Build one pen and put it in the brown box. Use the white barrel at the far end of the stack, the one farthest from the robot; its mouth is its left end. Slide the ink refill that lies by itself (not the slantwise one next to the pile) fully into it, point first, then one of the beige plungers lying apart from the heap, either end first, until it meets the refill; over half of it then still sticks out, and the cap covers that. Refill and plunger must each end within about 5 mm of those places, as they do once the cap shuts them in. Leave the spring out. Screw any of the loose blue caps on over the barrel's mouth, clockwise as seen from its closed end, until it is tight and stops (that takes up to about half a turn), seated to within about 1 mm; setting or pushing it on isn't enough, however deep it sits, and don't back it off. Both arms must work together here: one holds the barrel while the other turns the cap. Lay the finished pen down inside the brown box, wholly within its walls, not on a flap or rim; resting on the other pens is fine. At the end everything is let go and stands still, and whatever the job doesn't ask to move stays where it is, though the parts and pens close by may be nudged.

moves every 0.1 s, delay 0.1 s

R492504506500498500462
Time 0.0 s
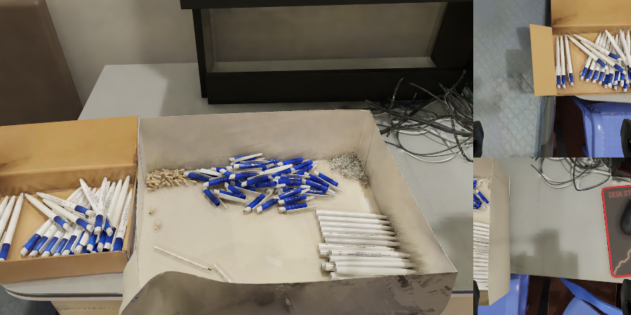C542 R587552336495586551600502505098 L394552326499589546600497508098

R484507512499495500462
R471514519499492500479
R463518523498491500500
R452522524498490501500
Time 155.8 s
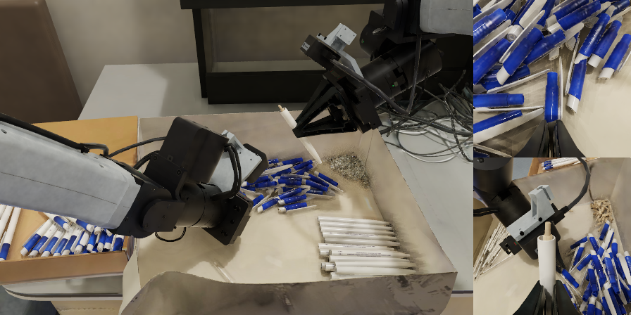C542 R514591364411540478488526596008 L497623358547572550574498433007

R488503494507494494493 L490440493508504508494
R487504495508493494493 L491438497514508512494
R488504496509493494493 L492443499517511515494
R488504497510492493493 L494450499519515519494
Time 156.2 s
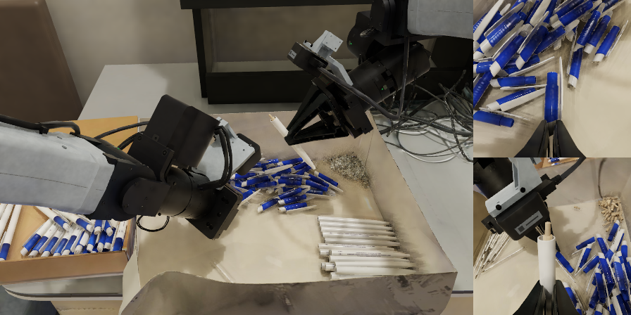C542 R511593361414544474484525595008 L493614355542575551572506431007

R487506496510492493493 L494455498520517522494
R487507496510492492493 L494453499522518524494
R488509495510492492493 L493448500523518524494
R489509496510492492493 L493447500523519524494
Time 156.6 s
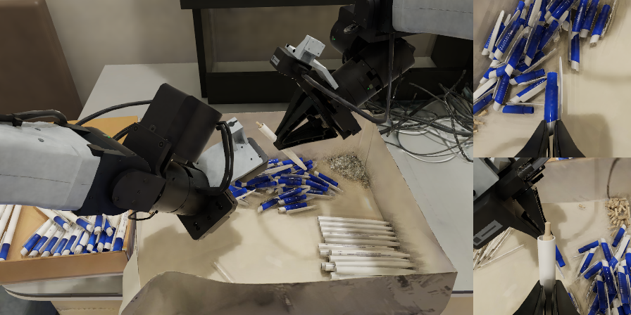C542 R507593360418550471479520596008 L491608353534577554555530422007

R489508497510492493493 L492448500522519525494
R489507498510492493492 L491450499522518526494
R490507498509492494493 L491451498521518526494
R491508498508493494493 L491451498520518527494
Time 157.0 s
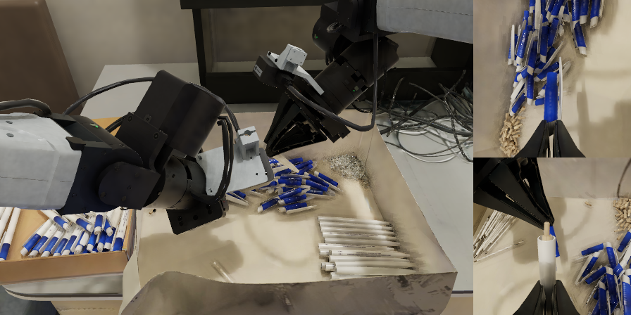C542 R503594358423557470473515595008 L489601351526575561529554421006

R492508497508493494493 L490450498519518527494
R493508497507494494493 L489451497518517527494
R493506498507494494493 L489449497518517527494
R493506499507494495493 L490448497518517527494
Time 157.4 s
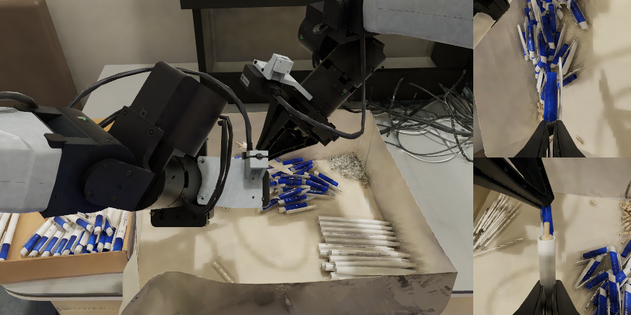C542 R501596356427561468469512594008 L486596348518572567497568427006

R493505499507494495493 L490448497517516527494
R494505498506495495493 L490450497516515526494
R495505498506495495492 L491451498515514524494
R495505499505496496492 L492452498514512521494
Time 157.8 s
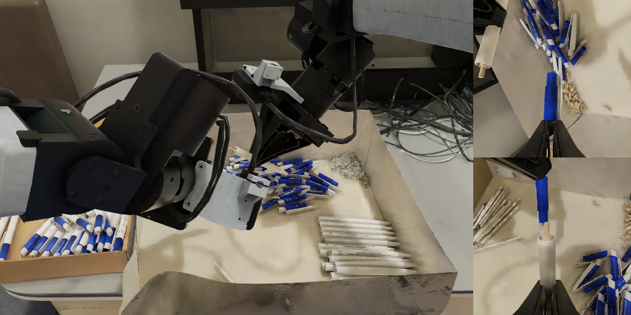C542 R499597356431565468465509593008 L484590346510568572466571438006

R496504500505496496493 L492453498513510519494
R496503500505496497493 L494454498512509516494
R496503500505496497493 L494456499511508513494
R496503500504497497493 L496460500509505508494
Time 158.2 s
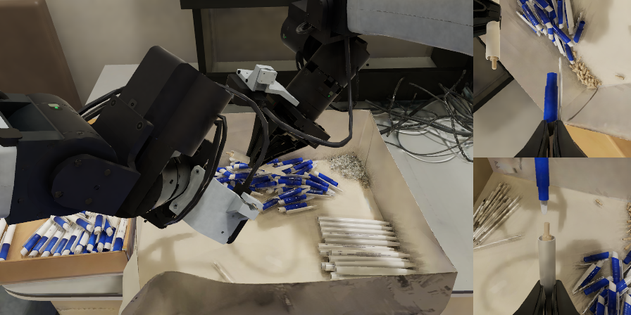C542 R498597355433567468463507593008 L482586344504565576445565448006

R497503501503497497493 L498464501508503503494
R497502501503498498493 L504470504507502498494
R498502501503498498493 L509477506506502495494
R499502500503498498493 L509476506506501494494
